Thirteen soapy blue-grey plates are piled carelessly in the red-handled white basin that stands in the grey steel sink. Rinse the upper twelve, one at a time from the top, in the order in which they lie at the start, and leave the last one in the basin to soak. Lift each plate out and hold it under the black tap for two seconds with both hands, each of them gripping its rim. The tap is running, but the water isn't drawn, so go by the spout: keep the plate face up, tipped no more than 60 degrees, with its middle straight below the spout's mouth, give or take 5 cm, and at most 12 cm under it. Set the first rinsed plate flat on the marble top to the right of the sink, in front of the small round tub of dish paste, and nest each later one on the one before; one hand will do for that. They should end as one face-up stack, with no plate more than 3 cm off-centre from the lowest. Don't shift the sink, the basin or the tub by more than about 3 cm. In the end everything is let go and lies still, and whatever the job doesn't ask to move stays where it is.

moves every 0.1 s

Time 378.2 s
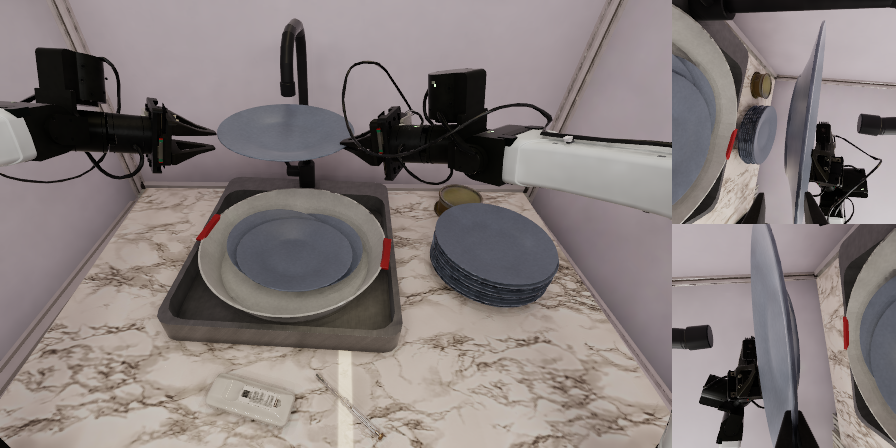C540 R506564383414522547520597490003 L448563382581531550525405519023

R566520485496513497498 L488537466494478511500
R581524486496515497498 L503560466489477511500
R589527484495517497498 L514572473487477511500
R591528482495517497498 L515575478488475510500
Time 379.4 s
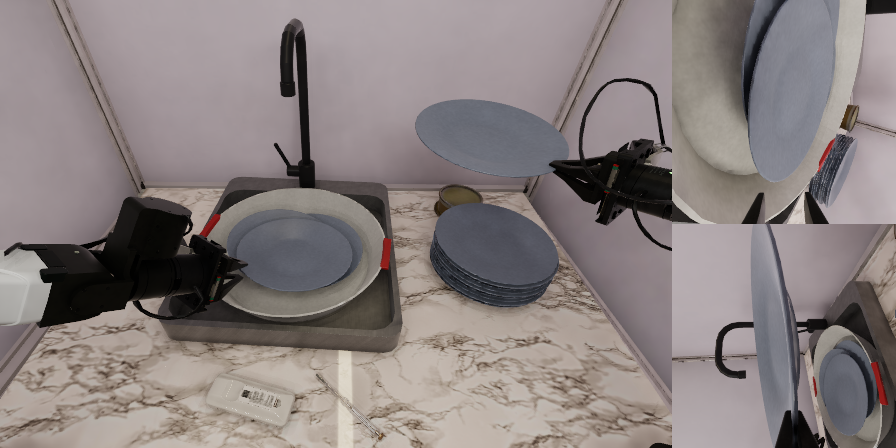C540 R587562362446517582516598491003 L461610350547562563532422554023

R560595480481506500498 L490528511503488501500
R547610484481504501498 L492519510503491501500
R524619490481501503498 L493514508503492502500
R509616495484499503498 L493513506502493502500
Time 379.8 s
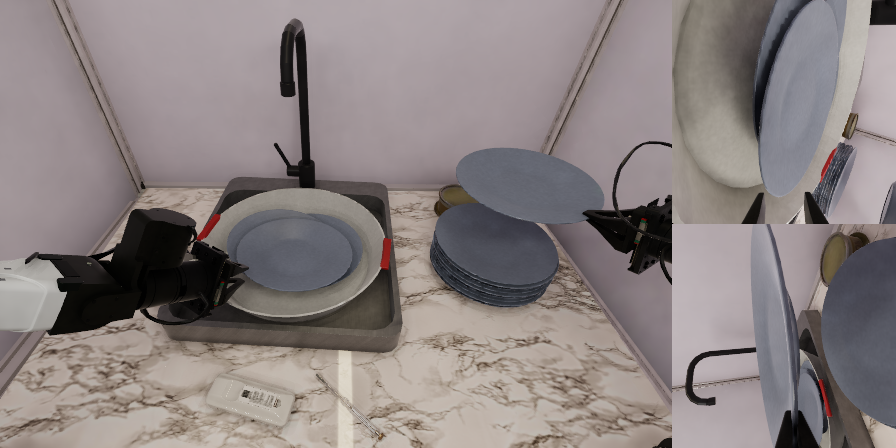C540 R604584359456526586517596480003 L461612351545561565529421553023

R501600499487498503498 L492514505501493503500
R500583498491498503498 L491516503501493503500
R499563497494498502498 L491516503500493504500
R498553495495499502498 L491516503500494504500
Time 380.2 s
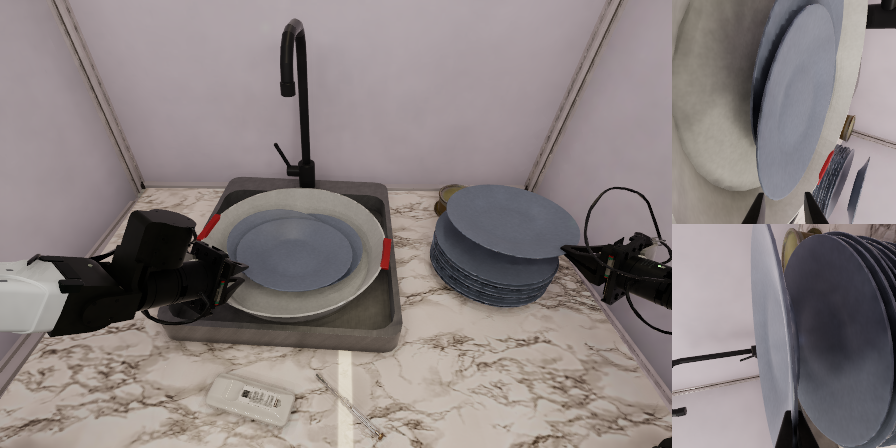C540 R605602360455529585517596477003 L461613352544560567528420553023

R496545492494498502498 L492514502500495503500
R495542491492498503498 L494508503501496502500
R495540489490499504498 L496502502501497501500
R494540488488499505498 L499498502
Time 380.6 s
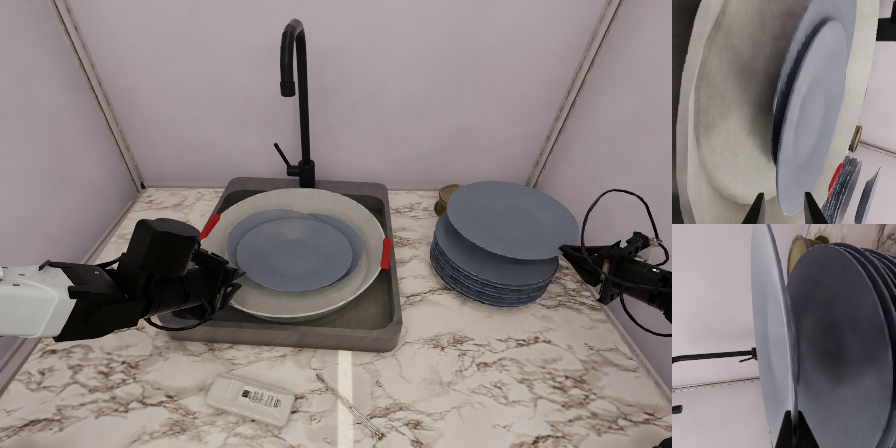C540 R606603361456525586520596482003 L459616352540561568528421555023

R494541486487499506498
R494543486486499507498
R494543486485499507498
R494544485485499507498
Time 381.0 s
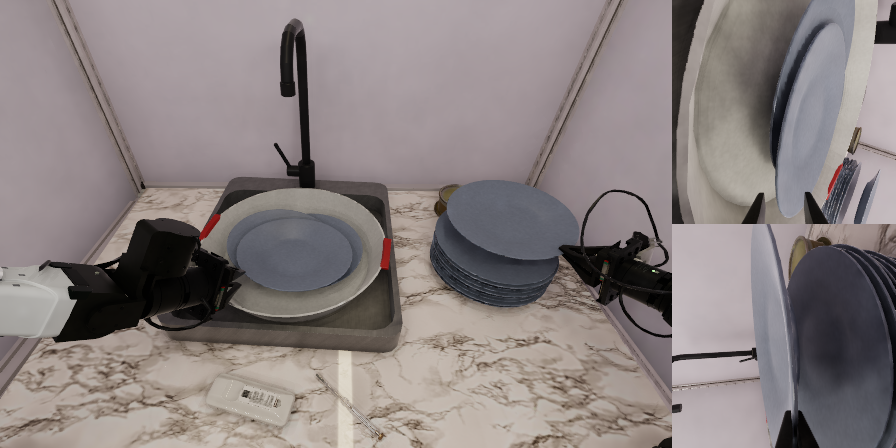C540 R605604361456526586520596482003 L459616352539561569528421555023

R493541486485499507498
R494529489489499505498
R496514494494499503498
R498504498
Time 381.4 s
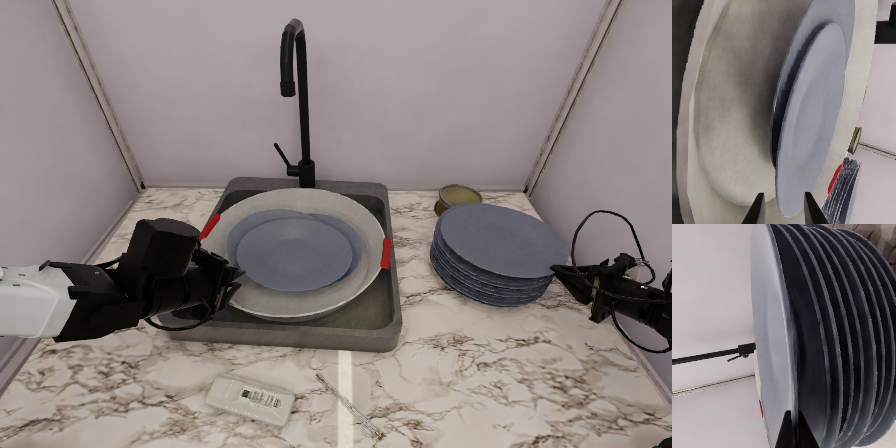C540 R604613358454532583516595472003 L459616352539561569528421555023

R499502498
R499502498
R499502499
hold
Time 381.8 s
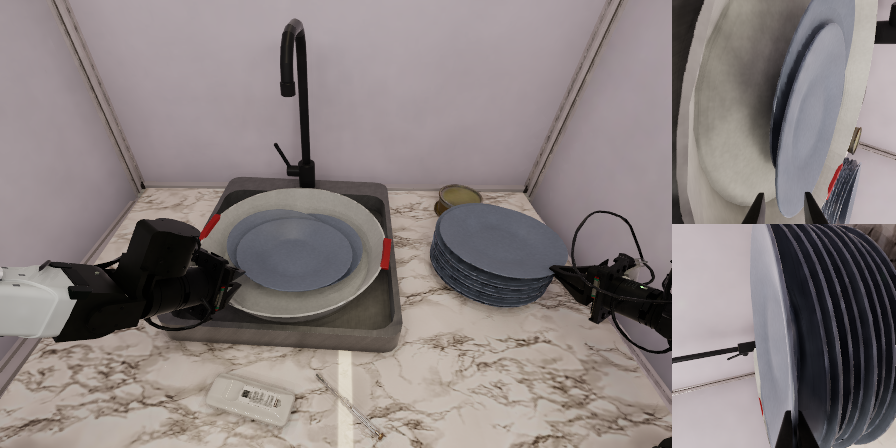C540 R604613358453532583516595472003 L459616352539561569528421555023

hold
hold
hold
L501498501
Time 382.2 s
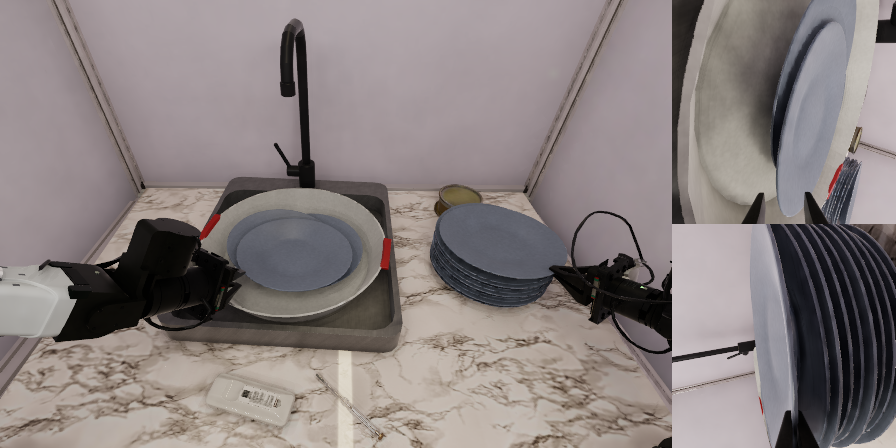C540 R604613358453532582516595472003 L459616352539562568528421555023

hold
hold
hold
hold
R501500500499500500522 L501502501
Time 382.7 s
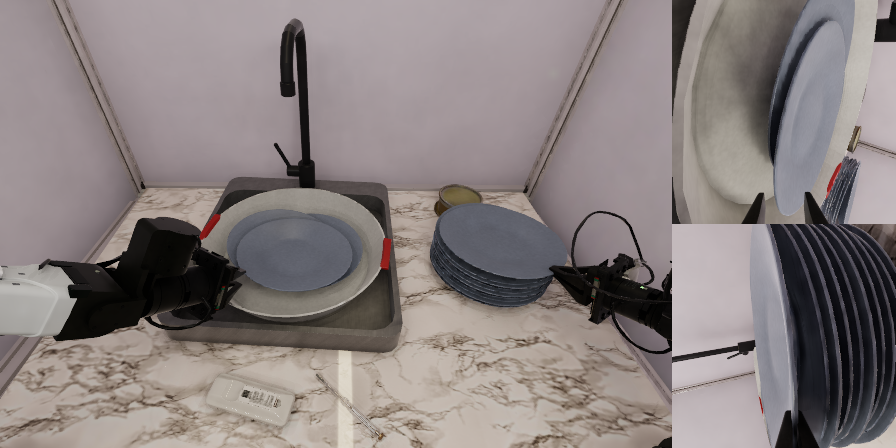C540 R604613358453532582516595472004 L459616352540561568528421555023

R501500499499500500522 L502503502
R501500500497500499518 L505507504499500501500
R502501501495501498500 L509510506498501502500
R502500502490501494500 L513513508497501503500
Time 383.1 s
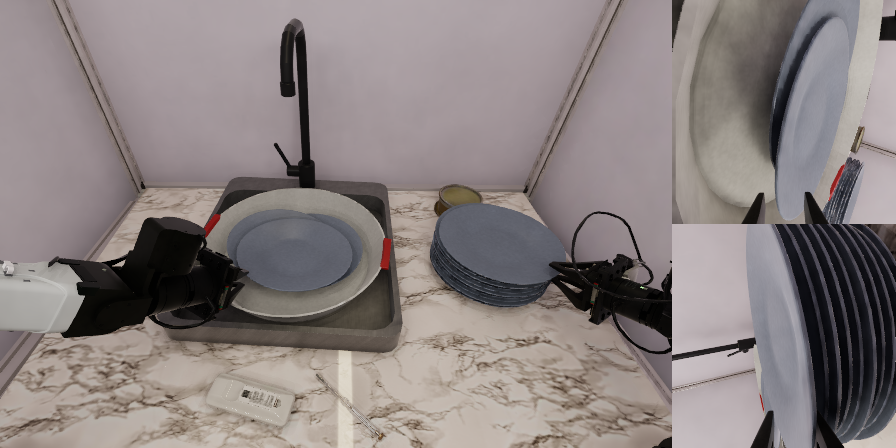C540 R603613358451533581515594471023 L460618353539563567529422556023

R502498502486502491500 L514515509497501503500
R503497502479502486500 L513514508497501503500
R501498500474502483500 L511514507498501503500
R501502497470502481500 L509511506
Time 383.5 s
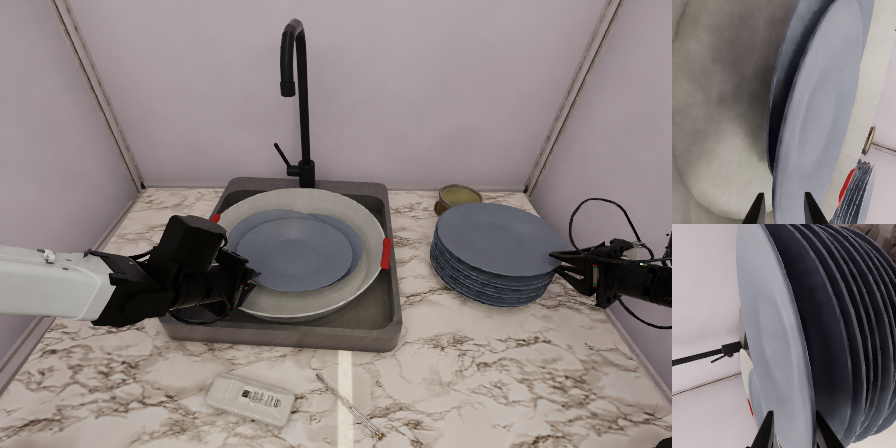C540 R603609361455548575524588459023 L465621356539566565532425557023

R501506493468503481500 L507509504499501501500
R507507480474503485500 L504506503
R513506470480503489500 L502503503
R516507466486503493500 L501501502
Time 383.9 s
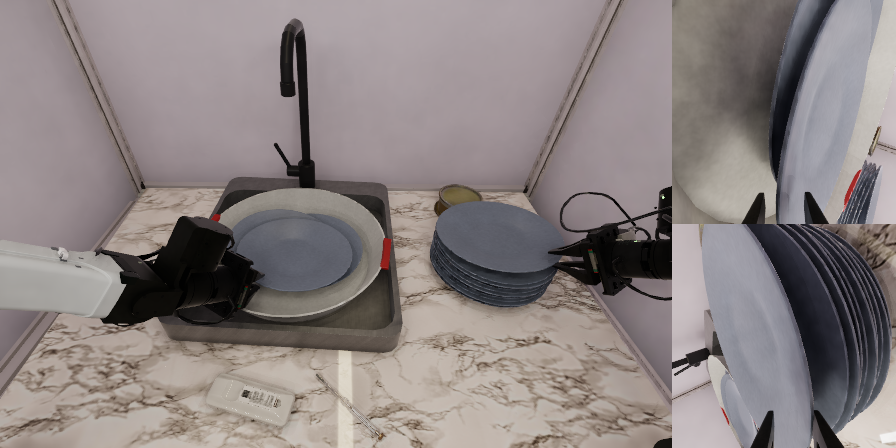C540 R604608359461566564533575443023 L466622356539567564533425558023

R516501468491502494500 L501501502
R512496476495501494500 L501502502
R507498480495500495500 L501502502
R503501485495500497500 L500501502
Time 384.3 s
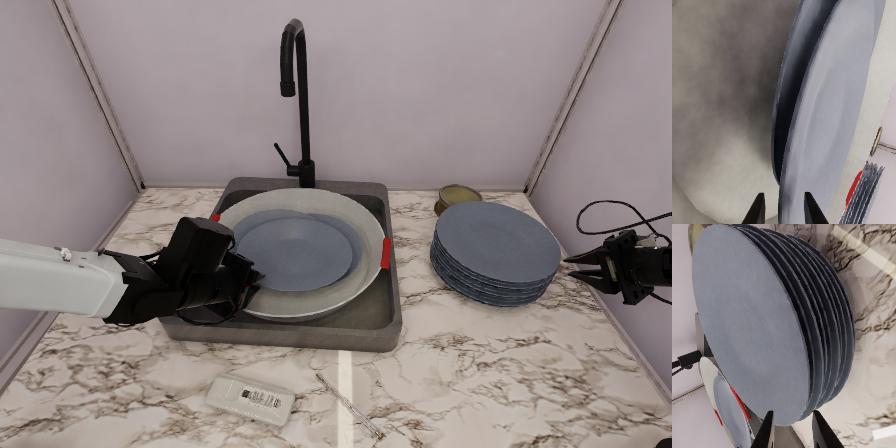C540 R607607354463568563534573441023 L466623356539567563533426558023

R502501488495500497500
R502500490496500498500 L500498501
R501500491496500498500
R502499492496500498500
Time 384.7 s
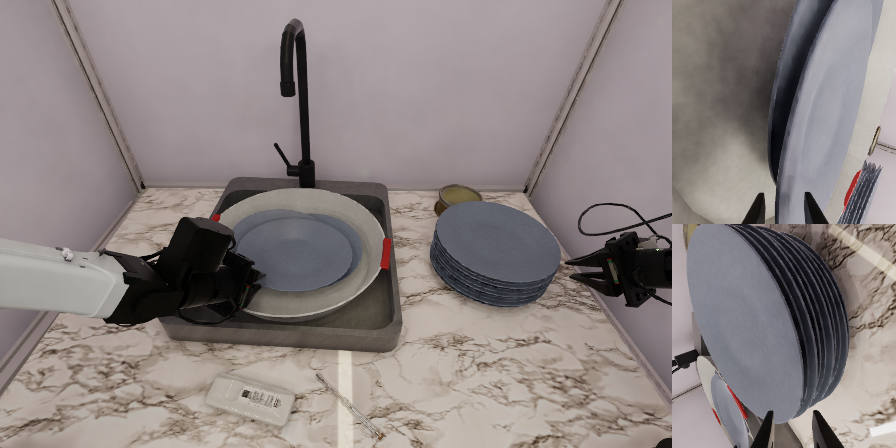C540 R607608353463569562534572440023 L466623357539566564533425558023

R501499492496501498500
R501499493497501498500
R502500494498501498500
R502502496498501498500
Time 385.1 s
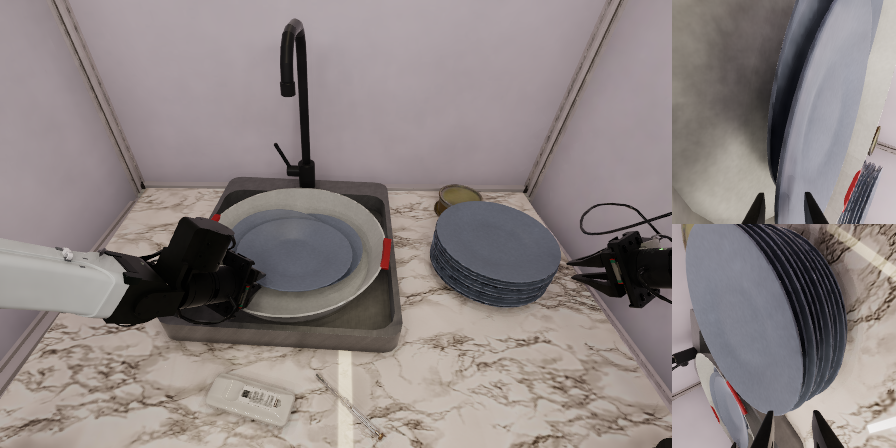C540 R607607352463570561535572440023 L466623357539566564533425558023

R503504498498501498500
R503503500
R502502501
hold
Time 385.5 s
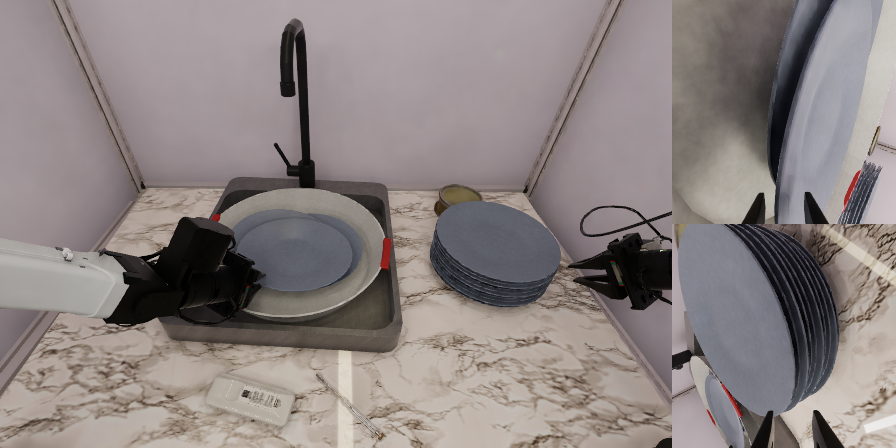C540 R607607351465572560536570438023 L466623357539566564533425558023

hold
hold
hold
R500495501501500501514 L500500500500500501476
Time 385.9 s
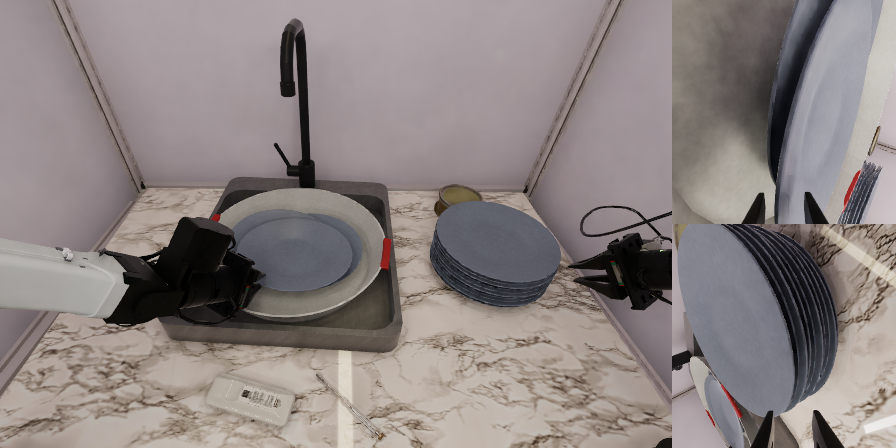C540 R607607351465572560536570438025 L466623357539566564533425558018

R500490501501499501514 L500500500500500501476
R499474501502498501510 L499500500500500501488
R498461500503497502500 L497504498498499501494
R492440499504494505500 L497505497498499502494
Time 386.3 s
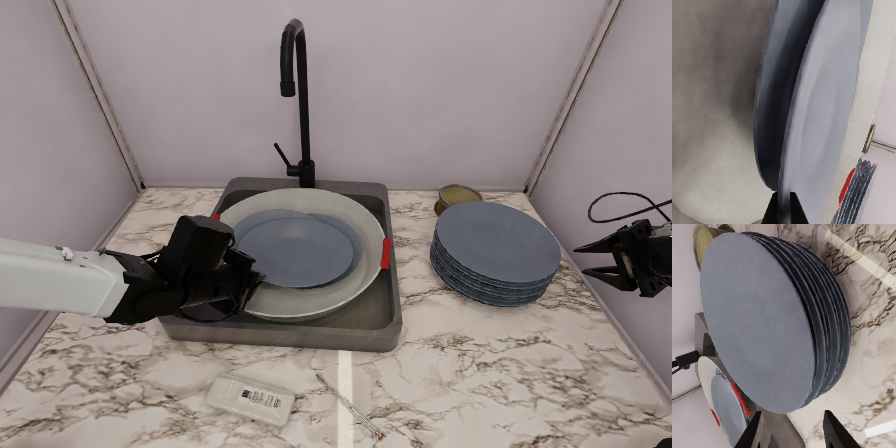C540 R609599353466570563537571440037 L467622357540565565532424556007

R486427498505492507500 L497505497498499502494
R460429503506489510500 L497500497499499501494
R437442507506486512500 L497496497501499500494
R414466512504484514500 L497481498506499497494
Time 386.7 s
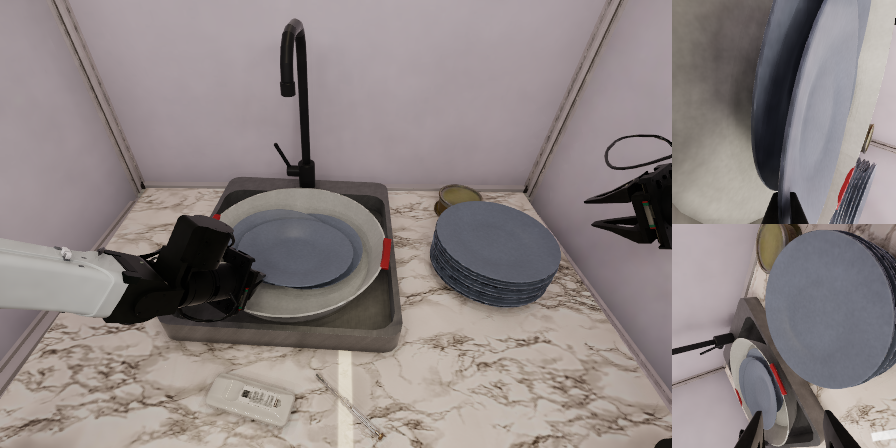C540 R600578357458563565541578452037 L467621357540564566532423555006

R405476517503485515500 L497468498511500494494
R408476525506488515500 L494454505514503492495
R414474534508491514500 L493445512516507490496
R417474540509493513500 L491437527516514488500
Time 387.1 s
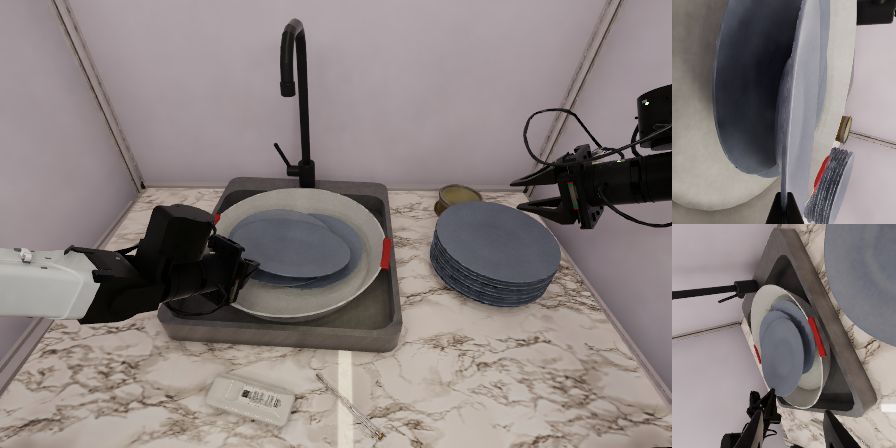C540 R570573362439555557540584463037 L465612357545558568530419549003

R417474542510494512500 L489431539516520486500
R416471542511494512500 L492415550519526483500
R415469541512493513500 L497400555522529481498
R419470541511494512500 L505394554526533480498
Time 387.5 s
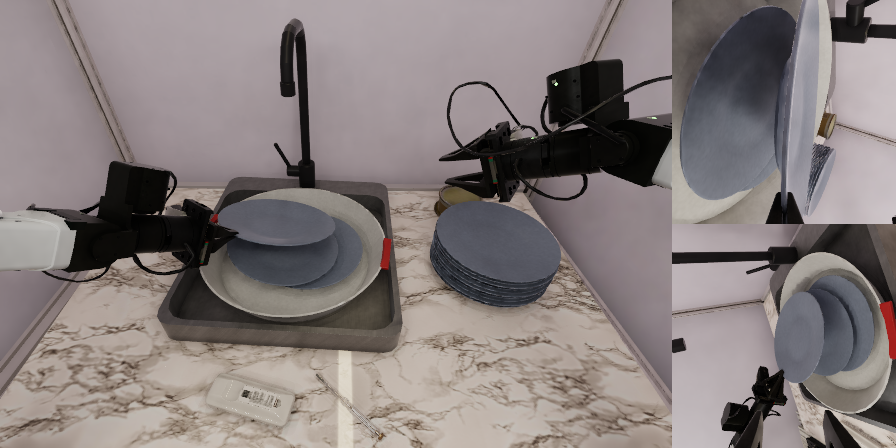C540 R543568372428545553536589474037 L454601372557553563528416546003

R422472539510494512500 L510396548527537481498
R435476535508497509500 L512406534525535484498
R446480530506499508500 L512414523522532486498
R462485523504501506500 L513425509520524489498
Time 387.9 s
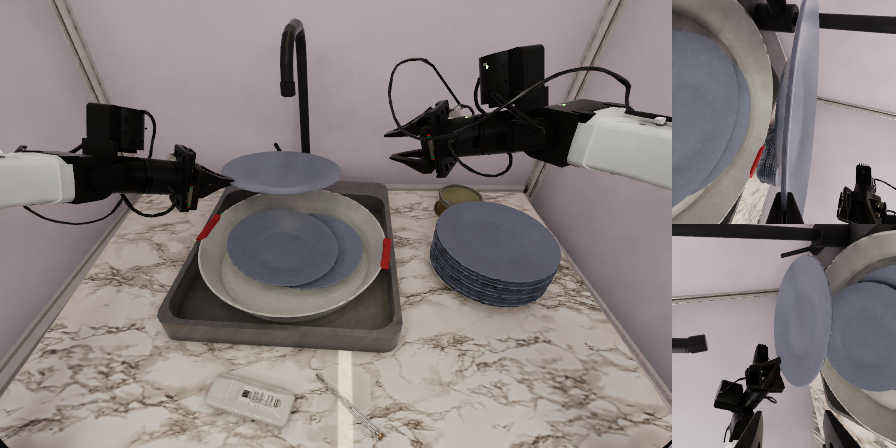C540 R523563382422536551531593482037 L453584385575540553525409533003

R472488519502502504500 L513432501518519491498
R481492514501502503500 L512443496517514493498
R486495510501501503500 L510450497516512494498
R490500505 L509456499516510494498
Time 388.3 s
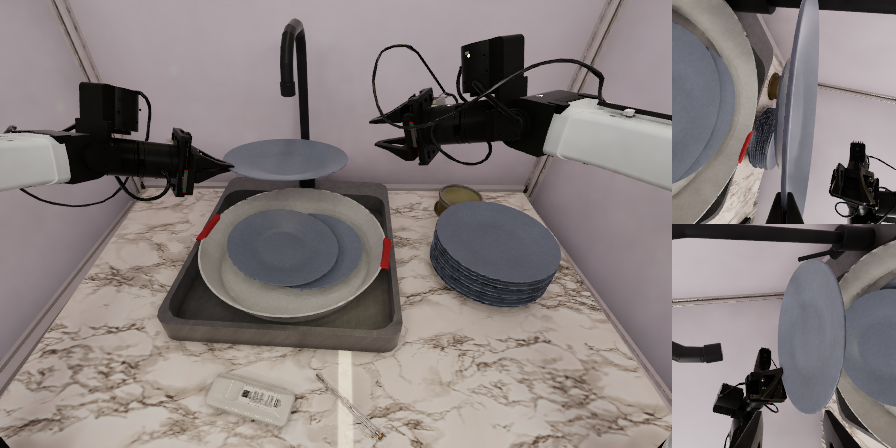C540 R518560386421533552529594484037 L454578385580537547525408531003

R492503502 L508458500516508494498
R493502502 L508458502517508494498
R493500501 L507458503518508494498
R493500501 L508458503518508494498
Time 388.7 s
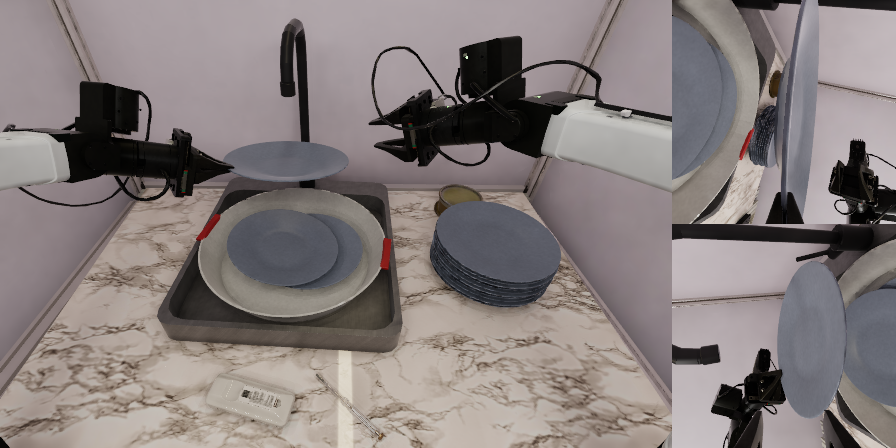C540 R518560386422534552530594483037 L454578384580538546525408532003

R493500501 L508457503518508494498
R494499501 L507459503518507494498
R496499502 L506465503516506495498
R498498502 L504474503513504496498
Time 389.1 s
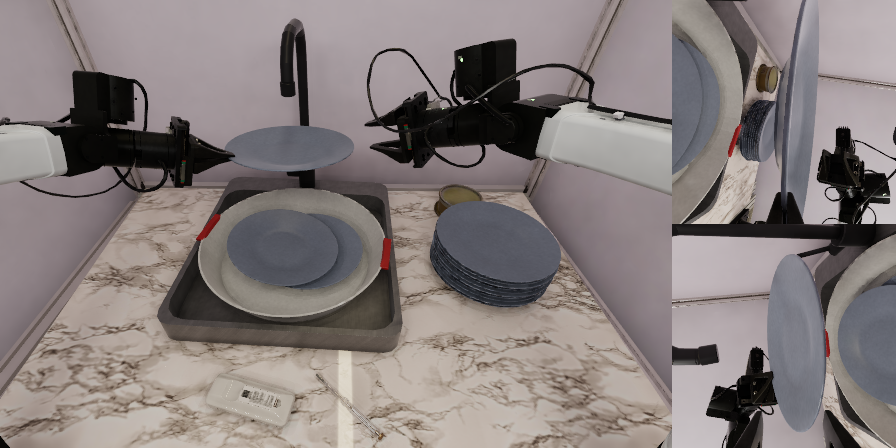C540 R516561386421533552528594483037 L456572384584531544523406524003

R500497501 L502481503510502498498
R500498500 L501486504508500499498
L500490504506499499498
L499493503504498500498
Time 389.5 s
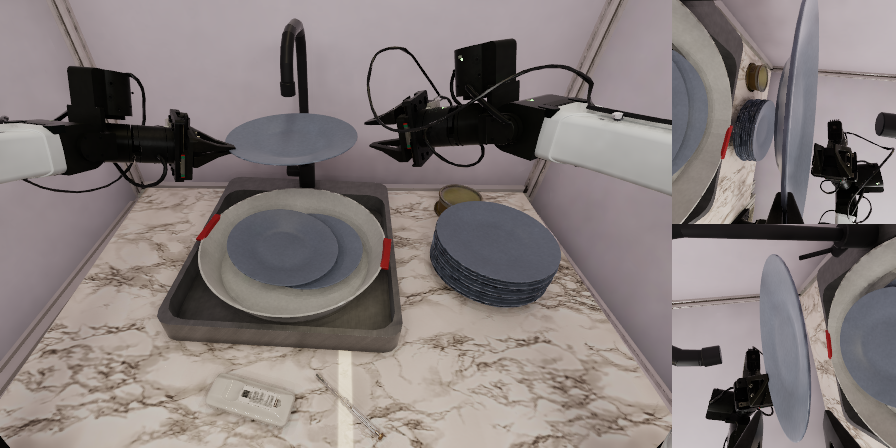C540 R516560387421532552528595483037 L456568385585527545522404517003

L499496502
hold
hold
hold
R498501500
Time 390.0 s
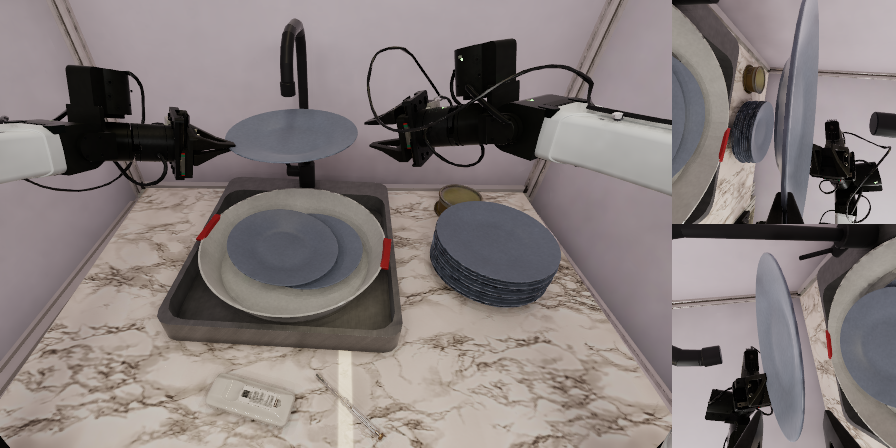C540 R516560387421532552528595483037 L456568385585526545521404515003

R496502500
R491505501499499499500
R487507502
R482512504498497499500
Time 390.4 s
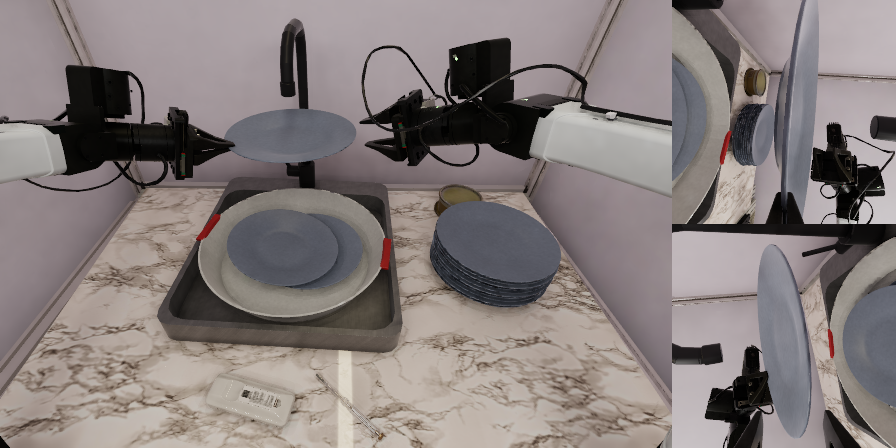C540 R514560386420532551528595484037 L456568386584527546522404515003

R479517504497497498500
R480518504497497498500
R481517503497497498500 L500500498
R487513501498498499500 L500500498
